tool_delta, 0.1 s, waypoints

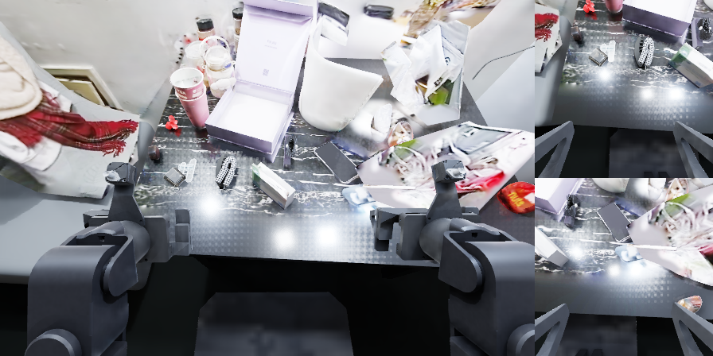R 235 388 147, 0 77 64, 100 -1 0, 99. L -186 388 145, -1 76 64, 100 0 1, 99. Base. Camera 614, 0 87 50, 100 0 0

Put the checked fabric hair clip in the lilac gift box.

R500501500499500500500 L501499501502500500499 B514495502
